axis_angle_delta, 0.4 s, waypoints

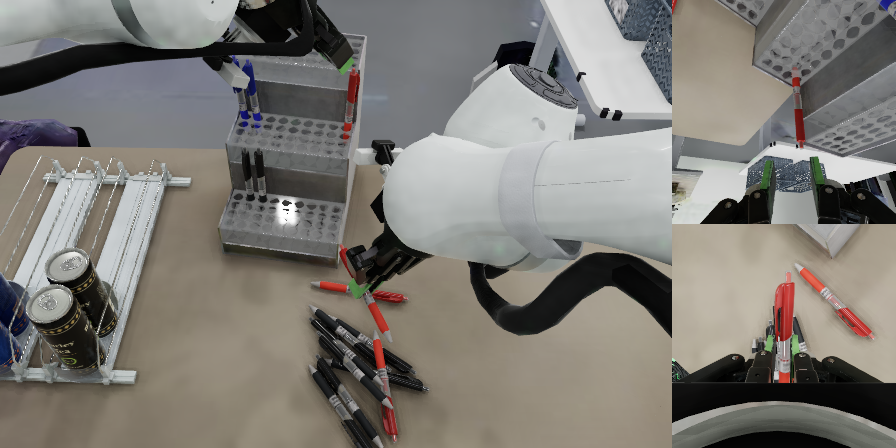R 426 -45 106, 0 42 -91, 51 -78 -36, 13. L 646 -6 296, 33 -48 -81, 82 57 0, 34. Camera 8 5 719, 65 -2 -76, 0 -100 2

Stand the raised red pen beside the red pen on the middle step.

right position: 0.0 2.9 3.9; rotation: 0.74 -0.39 0.56 28.3; gripper: 0.0
left position: -9.2 3.1 -0.1; rotation: -0.04 0.03 -1.00 3.6; gripper: 3.4
